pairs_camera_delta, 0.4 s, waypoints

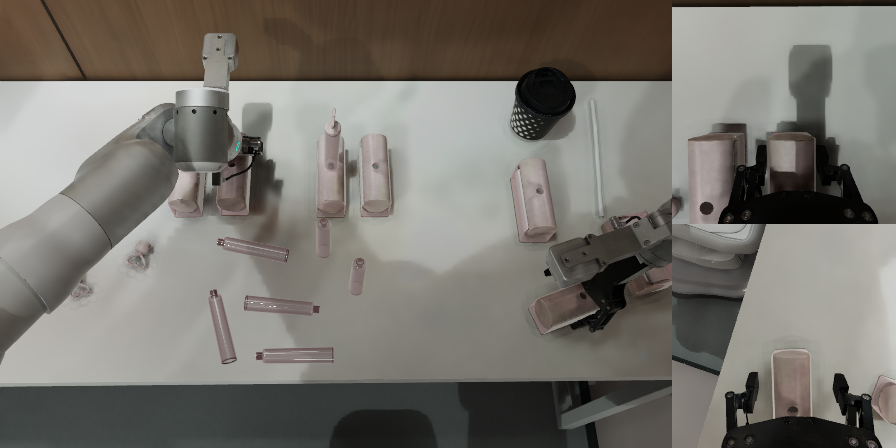R 305 93 829, -37 50 78, -32 -86 40, 69. L -153 -113 952, -2 -4 100, 100 0 2, 46. Camera 872, 2 -42 -91

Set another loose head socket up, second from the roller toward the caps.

R: position x=+9 y=+0 z=-1 rotation rx=+0.7 ry=+1.0 rz=-2.5 grip=+1 | L: position x=+0 y=+2 z=+4 rotation rx=-0.1 ry=+0.2 rz=-0.1 grip=-45
